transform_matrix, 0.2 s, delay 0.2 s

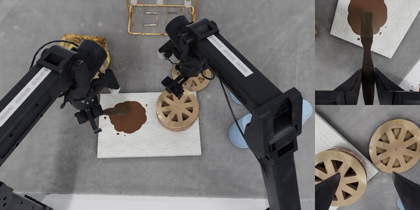R 392 -66 88, 3 5 -100, 73 -68 -1, 81. L 268 186 150, -1 1 -100, -90 -44 1, 20. Camera 3 2 856, 38 2 -93, 2 -100 -1
right matrix: 0.683 0.730 0.029 0.392 0.728 -0.684 0.047 -0.066 0.054 -0.011 -0.998 0.088; gripper: 0.081
left matrix: 0.439 -0.898 -0.013 0.268 -0.898 -0.439 0.011 0.186 -0.016 0.007 -1.000 0.150; gripper: 0.020

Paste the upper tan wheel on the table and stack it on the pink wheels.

right matrix: 0.891 0.447 0.081 0.429 0.446 -0.894 0.035 -0.080 0.088 0.005 -0.996 0.079; gripper: 0.082
left matrix: 0.461 -0.887 -0.040 0.267 -0.886 -0.462 0.046 0.183 -0.059 0.014 -0.998 0.143; gripper: 0.000
